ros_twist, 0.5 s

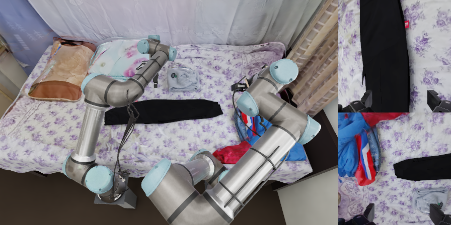R 373 -357 422, 49 0 -87, 0 100 0, 88. L 644 95 137, -51 -3 -86, 86 5 -51, 88. Camera -190 -33 1071, 55 3 -83, 4 -100 -1

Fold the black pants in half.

right_twist: {linear: {x: 0.000, y: 0.000, z: 0.000}, angular: {x: 0.00, y: 0.00, z: 0.00}}
right_gripper: {position: 0.088}
left_twist: {linear: {x: 0.001, y: 0.001, z: 0.002}, angular: {x: 0.00, y: 0.00, z: 0.00}}
left_gripper: {position: 0.088}
